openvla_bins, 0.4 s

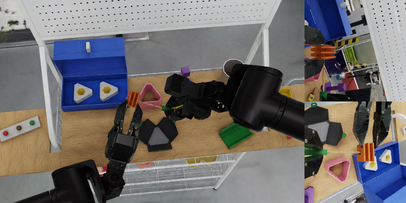R 49 22 958, -50 15 85, 22 -93 29, 11. L -61 12 938, 16 -78 60, 96 27 11, 26. Camera 1100, 0 -43 -90

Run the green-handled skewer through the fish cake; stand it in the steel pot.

128 128 128 128 128 128 0 137 131 129 128 128 128 56
